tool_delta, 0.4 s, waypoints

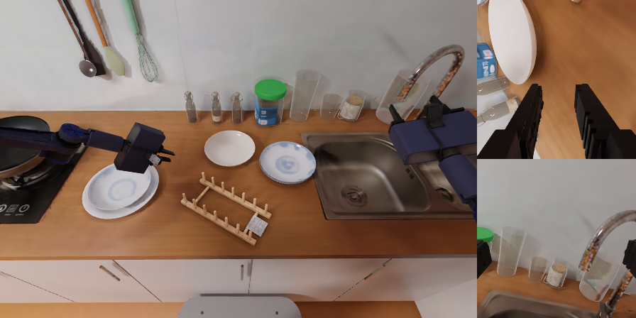R 424 319 471, -1 -11 99, 96 -29 -3, 82. L -240 561 533, 59 71 39, -57 71 -41, 20. Base. Head 0 47. Camera 672, 0 73 68, 100 0 0

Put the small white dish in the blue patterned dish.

R501500500500500500500 L514449577500500500501 B500500499 E500499
